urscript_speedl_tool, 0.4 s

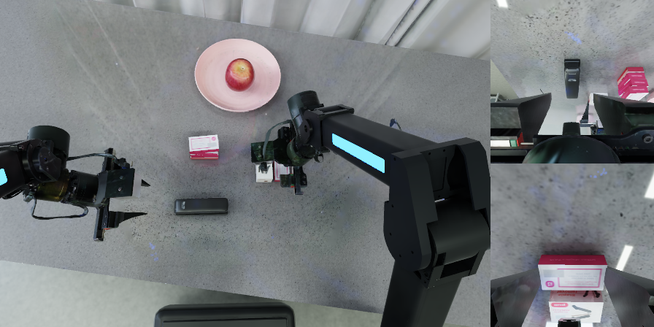R 135 696 239, -18 98 1, 2 2 -100, 65. L -170 613 136, 70 72 2, -2 0 100, 56. Camera 715, 6 94 33, 100 -6 0

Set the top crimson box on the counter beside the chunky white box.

speedl(in_tool([0.001, 0.000, 0.001, -0.01, -0.01, -0.01]), a=5) # right
rq_move(68) # right
speedl(in_tool([0.000, 0.000, 0.000, 0.00, 0.00, 0.00]), a=5) # left
rq_move(86) # left
